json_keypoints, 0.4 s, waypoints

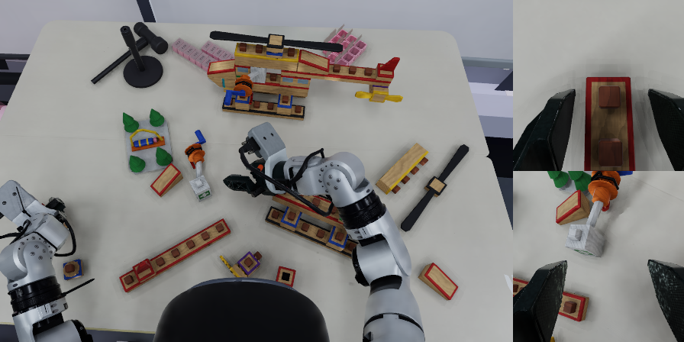R 332 29 96, 30 71 -63, 63 -64 -43, 60. L 272 422 31, 46 54 -71, 76 -65 0, 54. Camera 63 -5 700, 42 1 -91, 1 -100 0
{"right": {"points": [296.1, -56.6, 172.4, 306.4, 54.9, 113.6, 357.1, 3.5, 79.3]}, "left": {"points": [216.6, 357.7, 116.0, 300.3, 398.0, 31.3, 243.8, 446.5, 31.4]}}

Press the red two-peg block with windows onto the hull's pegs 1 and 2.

{"right": {"points": [295.9, -56.3, 172.4, 305.8, 55.5, 113.8, 357.2, 3.3, 78.9]}, "left": {"points": [215.2, 360.6, 98.4, 298.6, 400.8, 13.3, 241.3, 449.7, 13.5]}}
